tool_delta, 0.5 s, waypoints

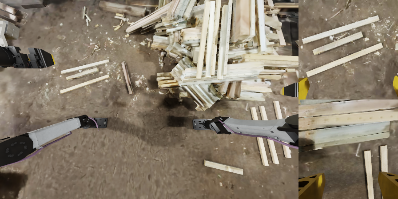R 659 379 93, 8 99 10, 99 -7 -9, 62. L -448 305 212, -2 88 47, 100 2 0, 94. Camera 606, -1 99 16, 100 1 0

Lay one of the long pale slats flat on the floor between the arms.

R389656572503490493499
